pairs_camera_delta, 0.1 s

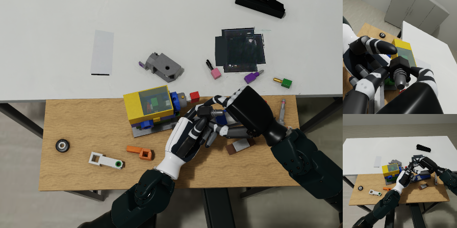R 79 -3 807, -93 -1 37, -6 -98 -19, 29, tips 8 71 188, 24 120 186, 7 87 132, -14 98 127, -34 112 121. L 79 -2 800, 48 -65 -58, 22 -56 80, 48, tips 9 93 188, -1 145 196, 15 94 146, 37 102 140, 57 114 131. Camera 1017, 0 -29 -96

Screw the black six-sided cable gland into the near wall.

R: position x=-1 y=+1 z=-1 rotation rx=+0.2 ry=-0.1 rz=-0.4 grip=-29 index index_x=+0 index_y=+0 index_z=+0 ring ring_x=+0 ring_y=+0 ring_z=+0 | L: position x=+2 y=-1 z=-1 rotation rx=+0.5 ry=+0.0 rz=+0.1 grip=-44 thumb thumb_x=+1 thumb_y=+7 thumb_z=-4 index index_x=+1 index_y=-8 index_z=-1
